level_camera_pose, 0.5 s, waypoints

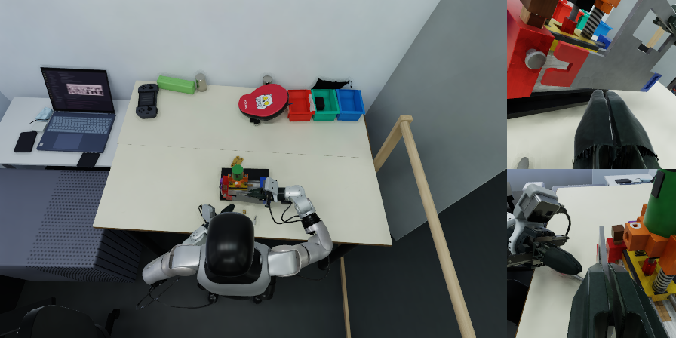R 12 976 425, -96 25 12, 13 1 99, 4. L -60 1049 399, 67 0 75, 65 -50 -58, 0. Camera 1126, 2 88 48, 100 -2 0
R503744356404525512513501599004 L485762350567500575565450442000

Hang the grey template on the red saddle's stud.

R504745359404526514514500599000
